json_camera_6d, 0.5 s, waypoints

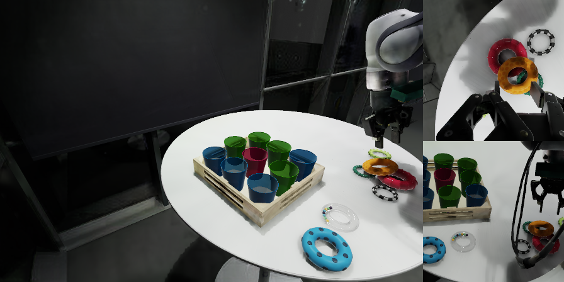R 527 4 632, 25 93 27, -96 28 -8, 50. Camera 448, -4 -87 -49
{"arm": {"position": [0.527, 0.004, 0.632], "rotation": [0.148, 0.234, -0.961, -0.958, 0.275, -0.081], "gripper": 0.050}}

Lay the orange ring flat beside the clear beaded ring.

{"arm": {"position": [0.536, 0.004, 0.649], "rotation": [0.172, 0.191, -0.966, -0.952, 0.284, -0.113], "gripper": 0.050}}
